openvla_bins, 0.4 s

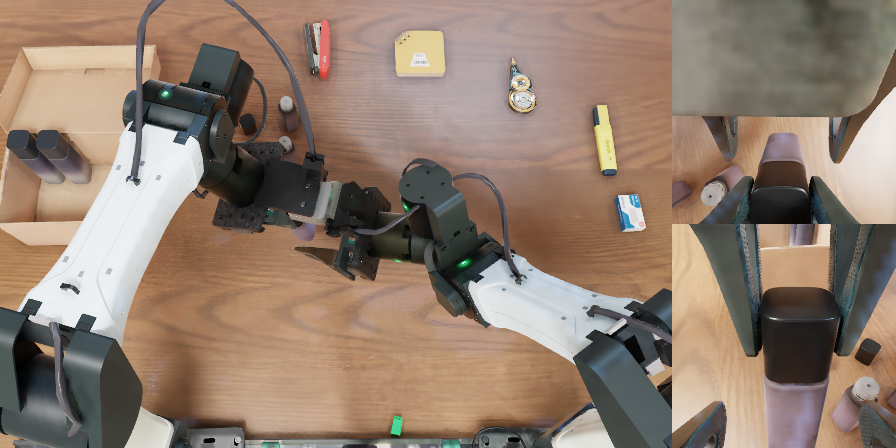R -32 4 796, -90 -10 43, 23 -94 26, 61. L -56 -14 759, 48 35 80, -23 93 -27, 26. Camera 886, 0 -33 -95

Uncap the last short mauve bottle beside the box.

124 122 125 127 129 128 176 128 127 128 128 128 128 0
